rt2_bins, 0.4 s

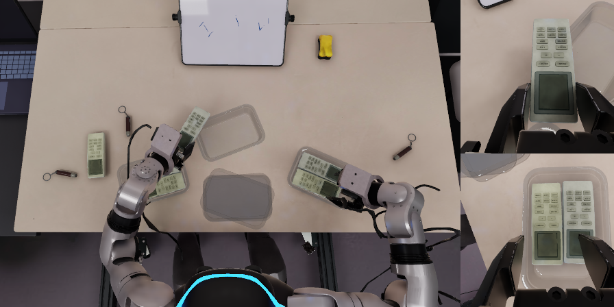R 227 -248 74, 24 55 -80, 91 -41 -1, 53. L 354 113 73, 65 -39 -65, -52 -85 -1, 43. Camera 153 -13 846, 21 1 -98, -2 -100 -2

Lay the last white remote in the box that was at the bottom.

0 128 128 128 128 128 128 97 127 95 129 128 133 70 255
